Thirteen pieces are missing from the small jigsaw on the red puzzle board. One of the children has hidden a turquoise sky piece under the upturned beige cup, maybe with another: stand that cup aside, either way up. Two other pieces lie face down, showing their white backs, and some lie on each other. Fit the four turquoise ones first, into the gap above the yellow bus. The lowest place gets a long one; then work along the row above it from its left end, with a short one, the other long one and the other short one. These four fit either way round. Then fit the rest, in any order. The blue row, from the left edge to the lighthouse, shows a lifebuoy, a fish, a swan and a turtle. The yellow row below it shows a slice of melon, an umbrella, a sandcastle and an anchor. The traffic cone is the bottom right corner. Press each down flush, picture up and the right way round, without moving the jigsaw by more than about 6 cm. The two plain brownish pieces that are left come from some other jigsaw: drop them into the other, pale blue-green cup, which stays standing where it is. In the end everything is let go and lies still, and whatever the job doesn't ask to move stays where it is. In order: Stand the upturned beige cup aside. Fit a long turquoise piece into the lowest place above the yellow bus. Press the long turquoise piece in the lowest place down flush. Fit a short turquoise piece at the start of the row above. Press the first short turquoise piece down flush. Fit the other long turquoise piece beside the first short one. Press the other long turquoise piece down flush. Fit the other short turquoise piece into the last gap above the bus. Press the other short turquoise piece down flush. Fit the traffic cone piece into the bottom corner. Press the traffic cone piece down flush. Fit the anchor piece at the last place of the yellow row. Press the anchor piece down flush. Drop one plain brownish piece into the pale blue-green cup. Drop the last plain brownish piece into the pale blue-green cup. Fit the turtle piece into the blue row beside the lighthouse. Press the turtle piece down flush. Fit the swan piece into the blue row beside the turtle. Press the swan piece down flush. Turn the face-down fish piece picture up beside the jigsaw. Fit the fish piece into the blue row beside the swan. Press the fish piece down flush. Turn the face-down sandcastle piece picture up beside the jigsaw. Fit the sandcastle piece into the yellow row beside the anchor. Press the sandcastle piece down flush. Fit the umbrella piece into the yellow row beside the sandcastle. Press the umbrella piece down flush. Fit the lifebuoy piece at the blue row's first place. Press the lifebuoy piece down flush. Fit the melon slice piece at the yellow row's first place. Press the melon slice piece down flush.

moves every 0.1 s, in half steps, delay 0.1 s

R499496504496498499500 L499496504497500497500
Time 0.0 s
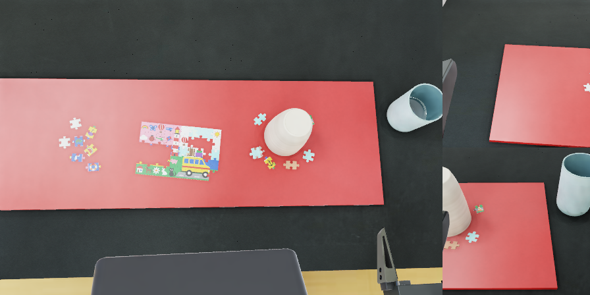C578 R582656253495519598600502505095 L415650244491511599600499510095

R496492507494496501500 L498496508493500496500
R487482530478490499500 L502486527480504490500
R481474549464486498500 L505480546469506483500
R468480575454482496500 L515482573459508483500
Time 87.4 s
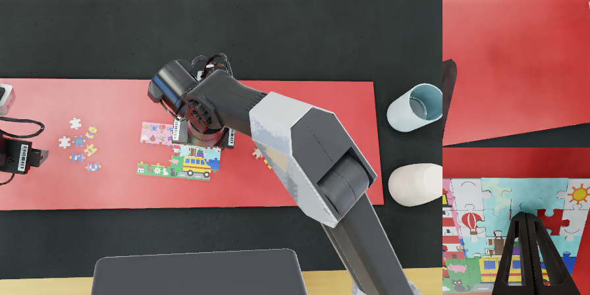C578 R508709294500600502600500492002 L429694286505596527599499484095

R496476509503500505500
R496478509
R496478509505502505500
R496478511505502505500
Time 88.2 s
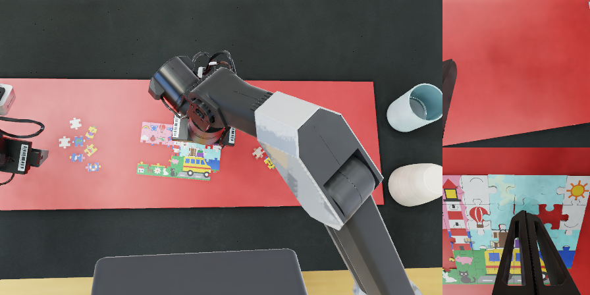C578 R508707295498600503600503492002 L429694286505596527599499484095

hold
hold
R511498498500500500538
R519500496500502498538
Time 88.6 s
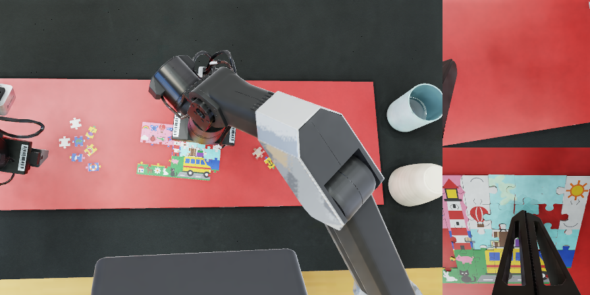C578 R508706295497600504600503492009 L429694286505596527599499484095

R559500490498506498524
R591502485498508498505
R621498481497512497500
R627498478497514497500
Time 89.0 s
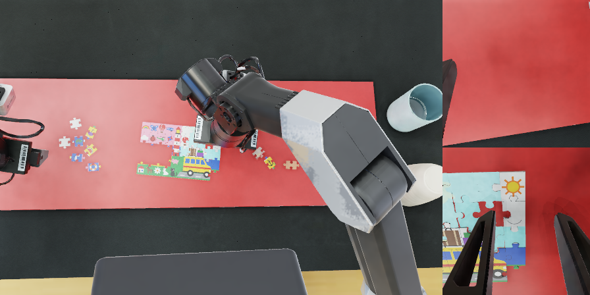C578 R520706293498600503599502488039 L429694286505596527599499484095

R630498475497514497500
R630500475497512497500
R622504477497512497500
R615510478497514497500
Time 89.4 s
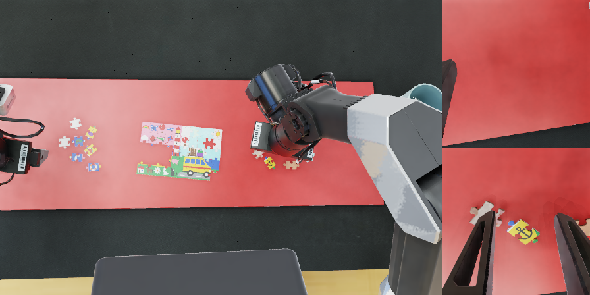C578 R545706289499600501598501480039 L429694286505596527599499484095

R578510482497510497500
R546506487498506498500
R513502497
R505502497
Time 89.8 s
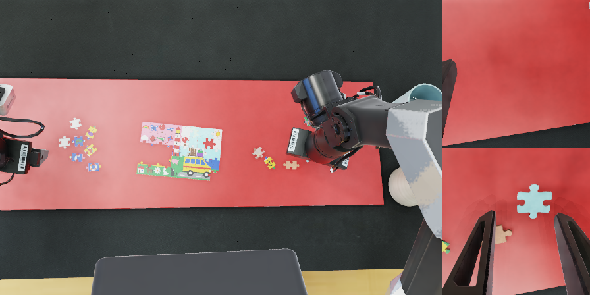C578 R558707287501600500597499474039 L429694286505596527599499484095

hold
hold
hold
R505504497500500500488
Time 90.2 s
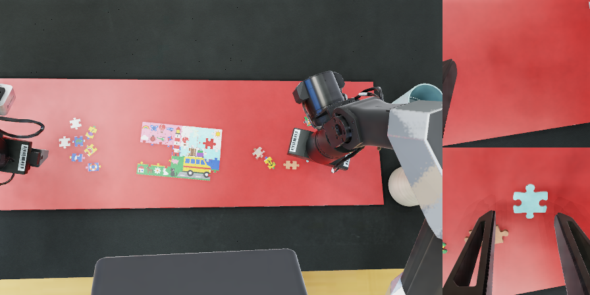C578 R558707287501600500597499474039 L429694286505596527599499484095

R507508495500500500488
R507514495498500500493
R503518497
R500516498
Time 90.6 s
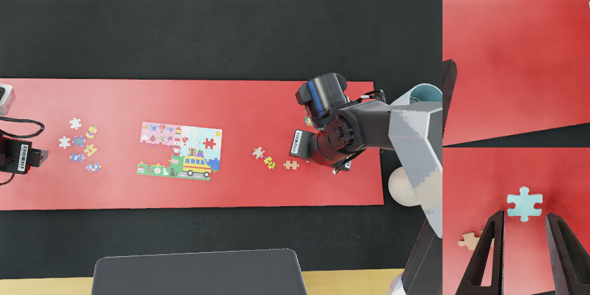C578 R559708287501600501597500474028 L429694286505596527599499484095

R501516496
R501510496
R501506496
R501506496
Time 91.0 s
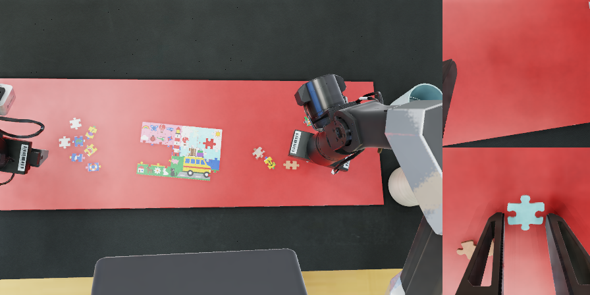C578 R559710287501600500597500474028 L429694286505596527599499484095

R501506496
R501506496
R501506496
R500504498
R500504498
R501504496
R501504496
R500504498
R500504498
R500504498
R500504498500498500495
R500504498500498500495
R500504498498500500495
R500504498498500500495
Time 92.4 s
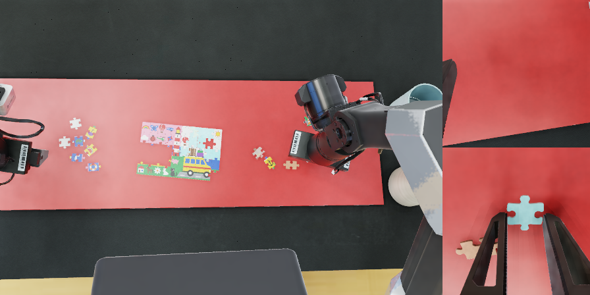C578 R559710287501600501597500475024 L429694286505596527599499484095

R500504498498500500495
R500504498500500500495
R500504498500500500495
R498504498498500500495
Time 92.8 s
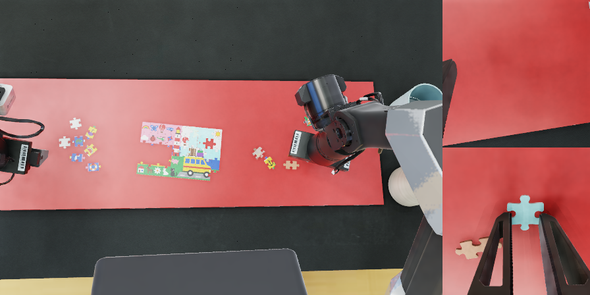C578 R559710287501600501597500475019 L429694286505596527599499484095

R498504498498500500495
R498504498498500500495
R498500498500500500508
R498496498
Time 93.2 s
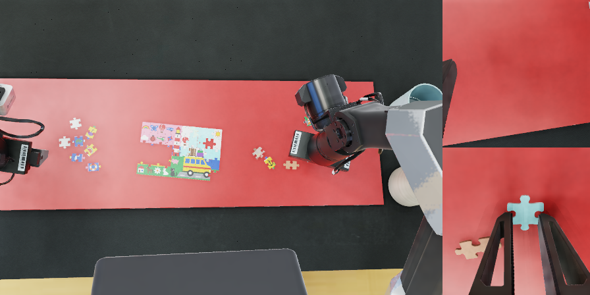C578 R560710287501600501597500475019 L429694286505596527599499484095

R500492498
R500488500
R500486500
R498484502
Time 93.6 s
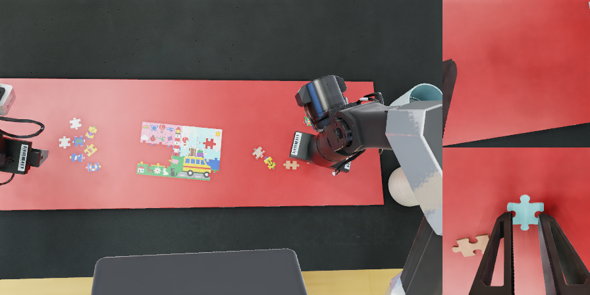C578 R560710286501600499597499475019 L429694286505596527599499484095

R497486505
R496488507
R496488509
R496488509
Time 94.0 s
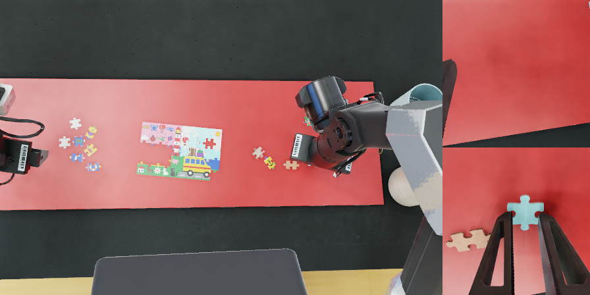C578 R560710285502600498597498475019 L429694286505596527599499484095

R496488509
R496492507
R497496503
hold
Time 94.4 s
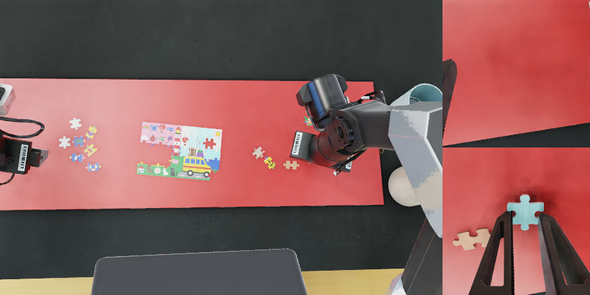C578 R560709286501600500597499475019 L429694286505596527599499484095

hold
R489490502500510500500
R479482502500520500500
R441484510500550500500
R407494515500580500500
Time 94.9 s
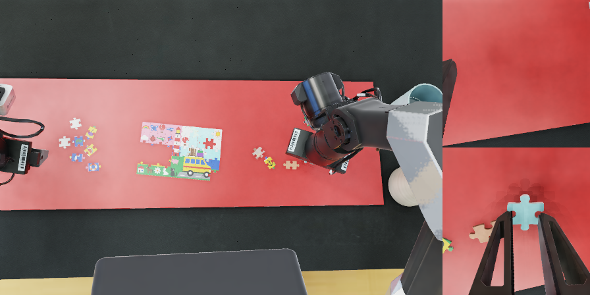C578 R556706286501600499592499460019 L429694286505596527599499484095

R380502517500590500500
R375508512498596500500
R374506514500596500500
R374506514500596500500
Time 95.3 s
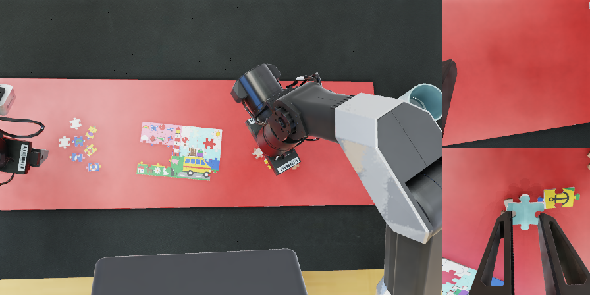C578 R534705289500600500541500409019 L429694286505596527599499484095

R399508511500574500500
R425510508500548498500
R458512507500524498500
R472514508
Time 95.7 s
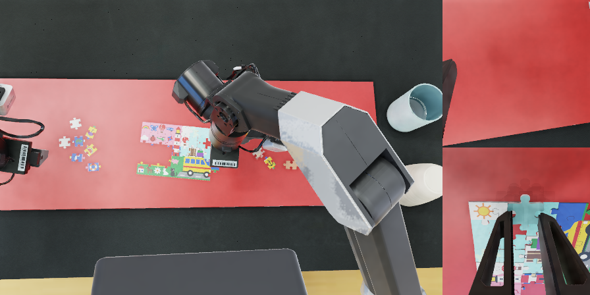C578 R516705291500600500493500400019 L429694286505596527599499484095

R483516504
R483518504
R487516501
R494512501
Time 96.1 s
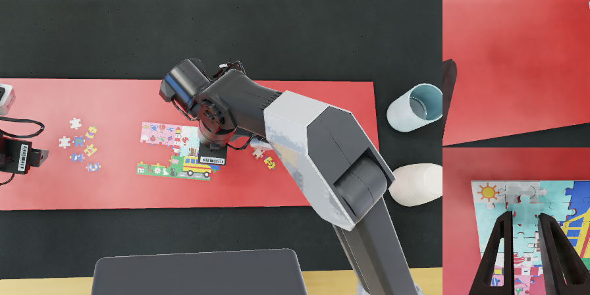C578 R512707293499600500492500400019 L429694286505596527599499484095

R498508500
R500506500
R502506500
R502508498
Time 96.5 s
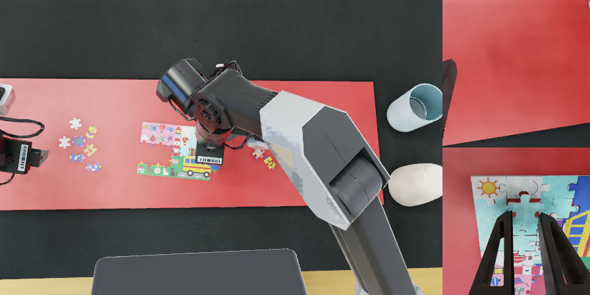C578 R511707293499600500492500400019 L429694286505596527599499484095

R502506498
R502506498
hold
hold
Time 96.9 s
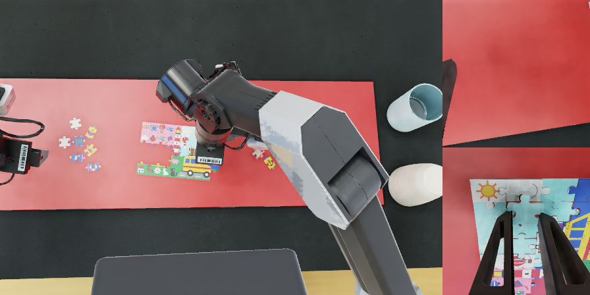C578 R511708293500600500492500400019 L429694286505596527599499484095

hold
R506498499
R515494497
R513492497
R506492501
R495498505
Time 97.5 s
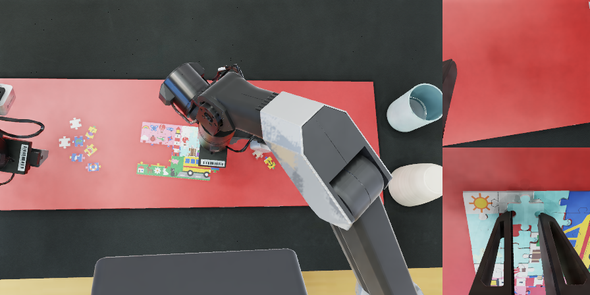C578 R513708292501600499492500400019 L429694286505596527599499484095

R489504506
R487504505
R487508503
R492504500
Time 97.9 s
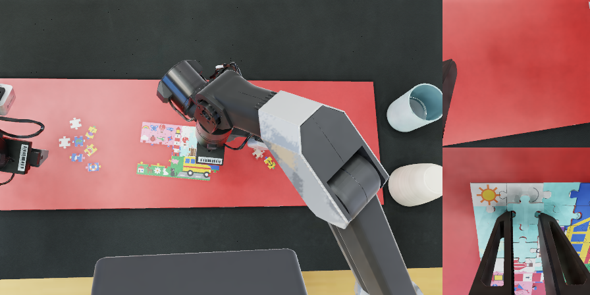C578 R511709293500600500492500400019 L429694286505596527599499484095

R496500501
hold
hold
hold
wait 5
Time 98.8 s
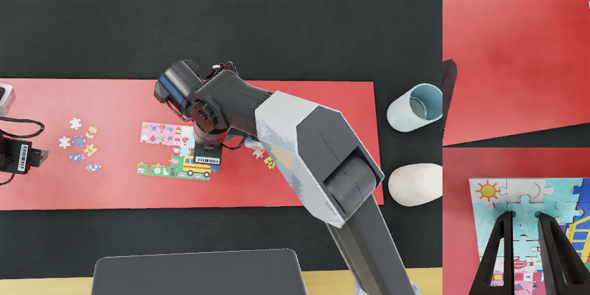C578 R511709293500600500492500400019 L429694286505596527599499484095

R498492500
R498486500
R509488498
R521494496
R519496498
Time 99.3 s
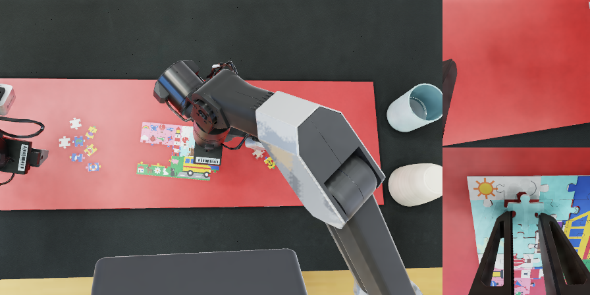C578 R511708292500600500493500400019 L429694286505596527599499484095

R510496500
R498502502
R489506504
R487508505
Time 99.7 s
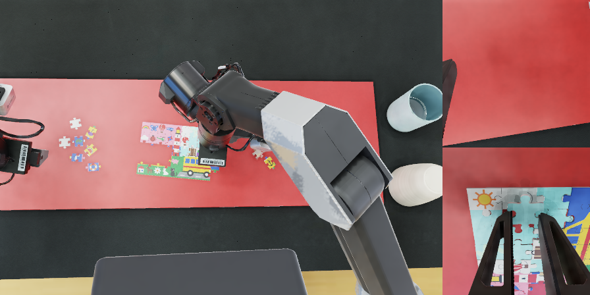C578 R513708292500600500492500400019 L429694286505596527599499484095

R487510503
R492508500
R496504499
hold
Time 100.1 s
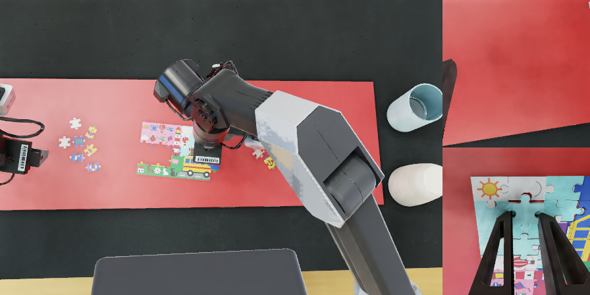C578 R511709293500600500492500400019 L429694286505596527599499484095

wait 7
R500494500
R500486500
R511488498
R519492496
R517494496
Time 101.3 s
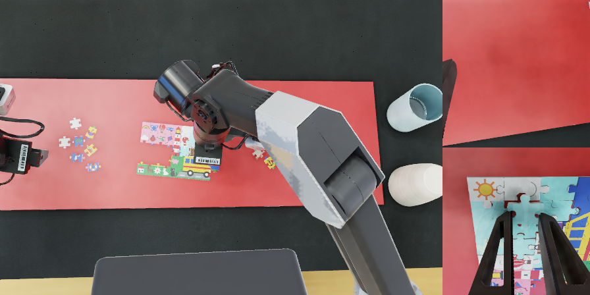C578 R511708292501600500493500400019 L429694286505596527599499484095

R510496500
R497502505
R491504506
R488506508
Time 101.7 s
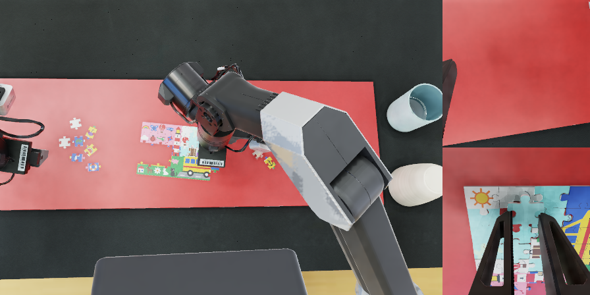C578 R512708292500600500492500400019 L429694286505596527599499484095

R489510506
R493506503
R496502501
hold
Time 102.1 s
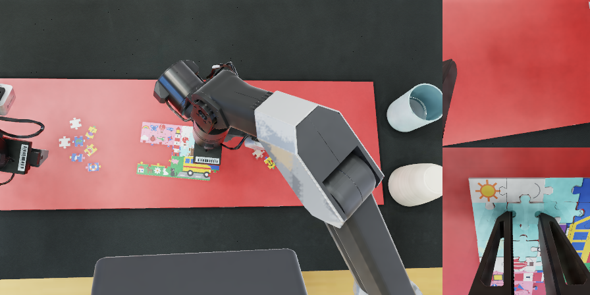C578 R511709293500600500492500400019 L429694286505596527599499484095

hold
hold
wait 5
R500500500500500500514
R500500500500500500505
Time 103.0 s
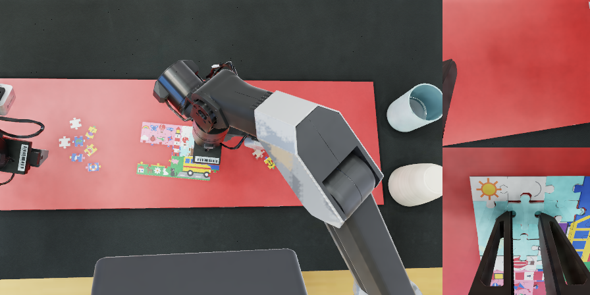C578 R510709293500600500492500400021 L429694286505596527599499484095

hold
hold
hold
hold
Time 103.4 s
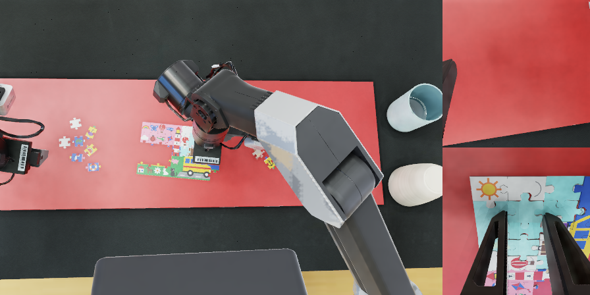C578 R510709293500600500492500400025 L429694286505596527599499484095

hold
R500498500
R500496500
R500494502
R500492502502500502500
R500494502
hold
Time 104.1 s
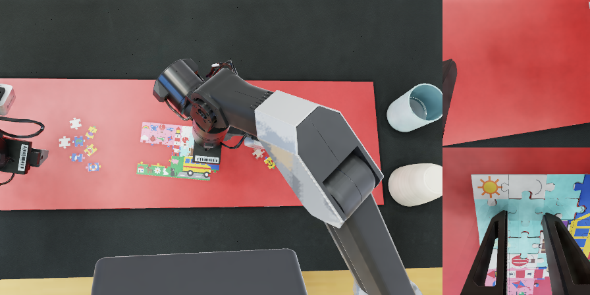C578 R510709293500600500492500400025 L429694286505596527599499484095

hold
hold
hold
hold
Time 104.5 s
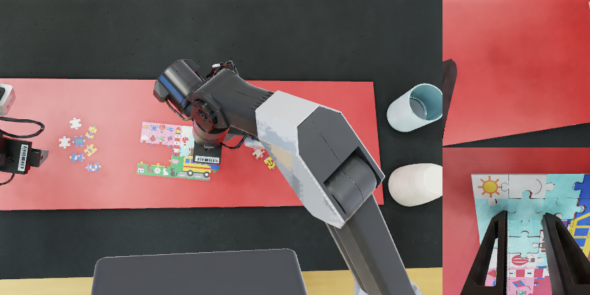C578 R510709293500600501492501400025 L429694286505596527599499484095

hold
hold
R505500503500500500481
R511500506500500500481
R510506502498500498492
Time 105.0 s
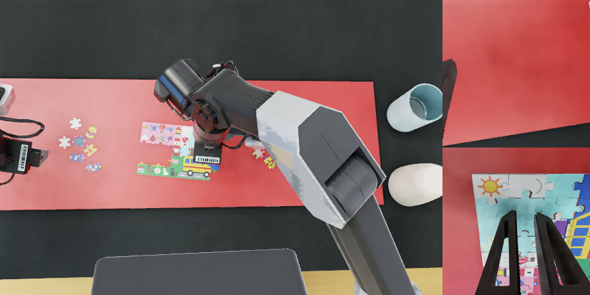C578 R511708293500600501493501400009 L429694286505596527599499484095

R507512497
R503514495
R503514495497500497500
R501510496
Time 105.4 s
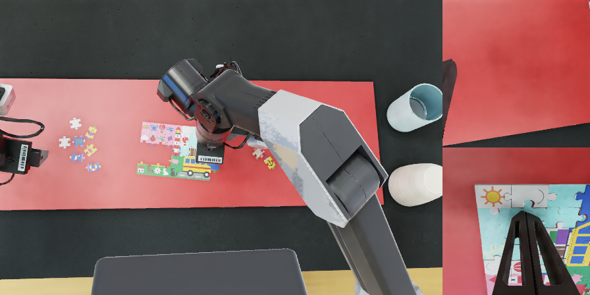C578 R512709293500600501492501400002 L429694286505596527599499484095

R501508496
R500506498
R500504498
R500504498
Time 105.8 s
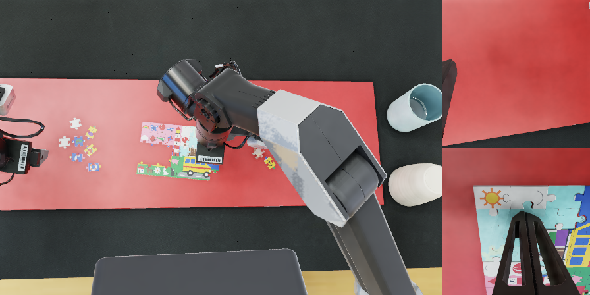C578 R512709293500600500493500400002 L429694286505596527599499484095

R502504498
R500506500
R500504500
R500504498
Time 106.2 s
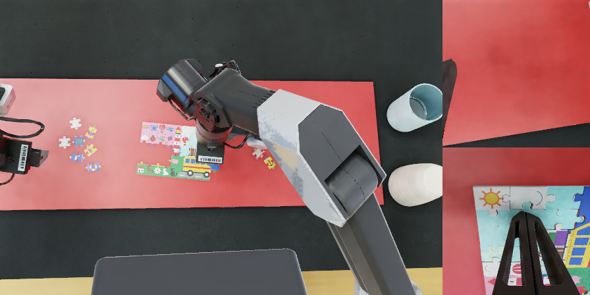C578 R512709293501600500493500400002 L429694286505596527599499484095

R500504498
R500504500
R500504500
R500504500
R500504498
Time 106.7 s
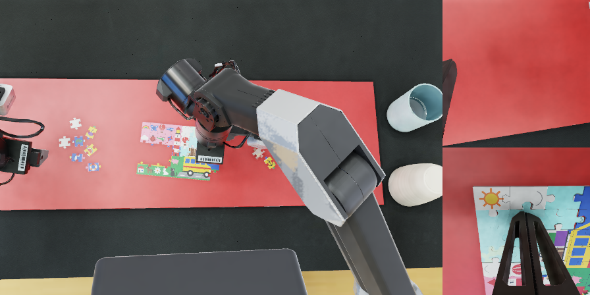C578 R512709293501600499493500400002 L429694286505596527599499484095

hold
R500506498
R500508498
R500506498
R500506498
R500506498
R500504500
R500504500
R500504498
R500504498
R500504500
R500504500
R500504498
R500504498
R500504500
R500504500
R500504498
R500504498
R500504500
R500504500
R500502500
R500500500
R499494504502500502500
R499490504
R499486506503500503500
R496482507
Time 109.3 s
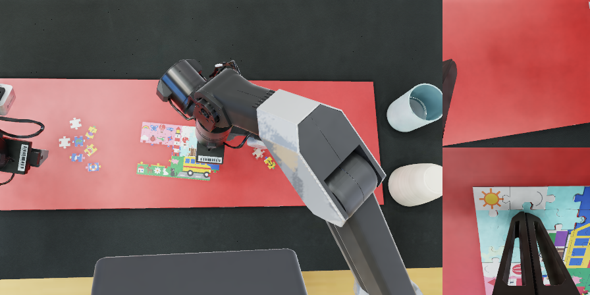C578 R512709293501600500493500400002 L429694286505596527599499484095

R496484507
R499486506
R499486504
R499486504
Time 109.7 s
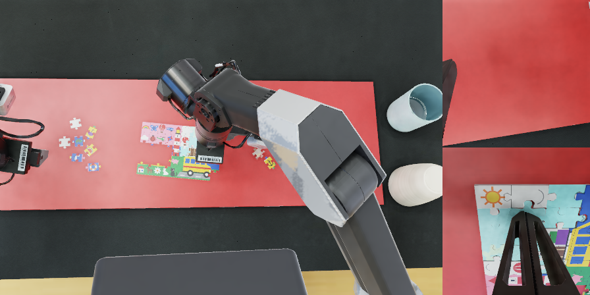C578 R512709293500600500493500400002 L429694286505596527599499484095

R499486504
R499486504
R499490504
R500490502
R500492502
R500496500
hold
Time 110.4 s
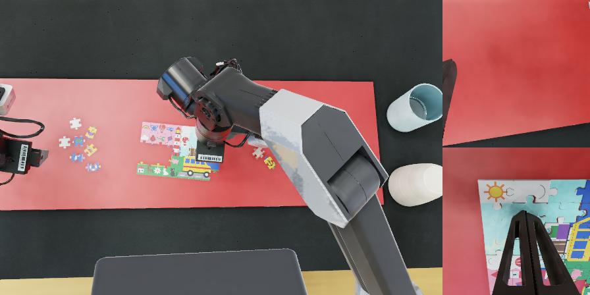C578 R512708294500600501492501400002 L429694286505596527599499484095

hold
R508496493500500500522
R513494488500500500522
R510496490500500500512
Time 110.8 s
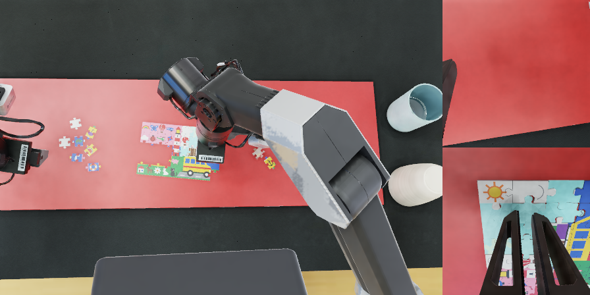C578 R512707293500600501492501400017 L429694286505596527599499484095

R505500495
R496506499
R489508502
R485510503
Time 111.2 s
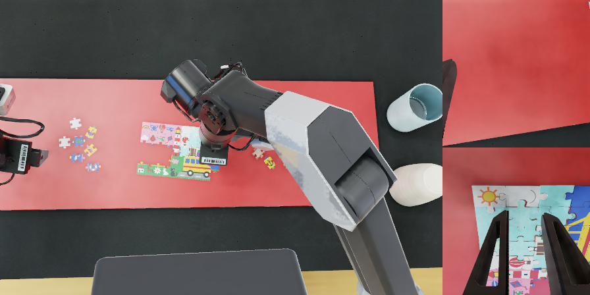C578 R513707293499600501492501400023 L429694286505596527599499484095

R485514503
R490512498
R497508497
R498504498
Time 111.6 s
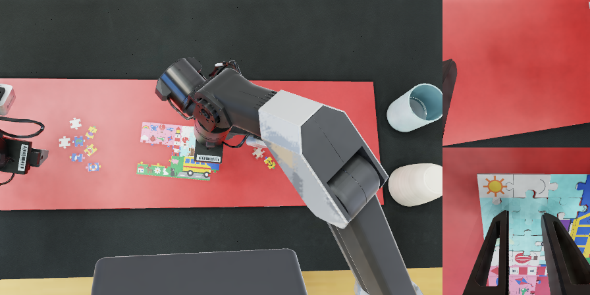C578 R511708294499600501493501400023 L429694286505596527599499484095

R498504498
R498504498
R498504498
R498504498
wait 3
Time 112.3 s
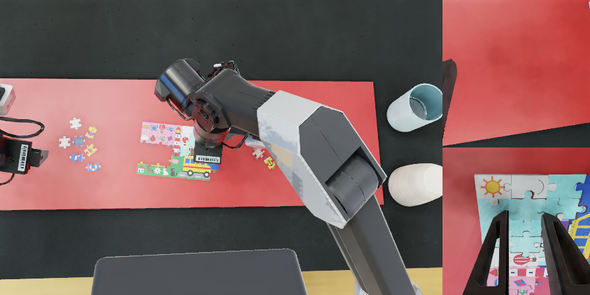C578 R511708293499600501492501400023 L429694286505596527599499484095

hold
R500496500
R500492500
R509492496
R520494492
R518496494
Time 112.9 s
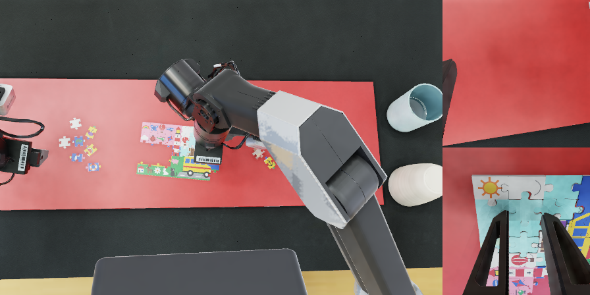C578 R511708293500600501493500400023 L429694286505596527599499484095

R511494498
R499500504
R491504506
R489506506
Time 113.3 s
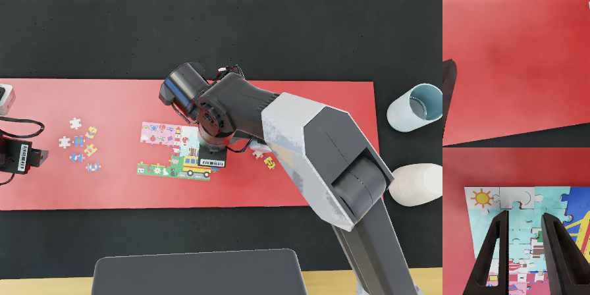C578 R512708292500600501492501400023 L429694286505596527599499484095

R489510506
R494506501
R496502501
hold
